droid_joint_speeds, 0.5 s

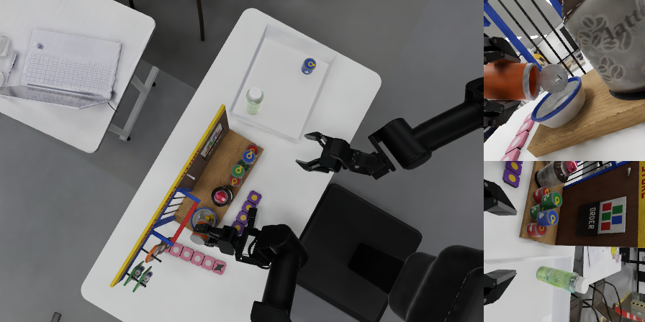R joints -7 -65 44 -132 -72 15 -48, 420 -198 173, 82 12 -57, 15 -99 0, 74. L joints -67 15 -120 -83 23 89 28, 573 184 103, 91 30 -27, -40 51 -76, 49. Camera 523 4 1151, 4 -8 -100, -88 -48 0

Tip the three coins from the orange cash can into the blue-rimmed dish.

[0.00, 0.00, 0.00, 0.00, 0.00, 0.00, 0.00, 0.30, 0.00, 0.06, 0.08, -0.08, 0.02, -0.02, 0.05, 0.74]
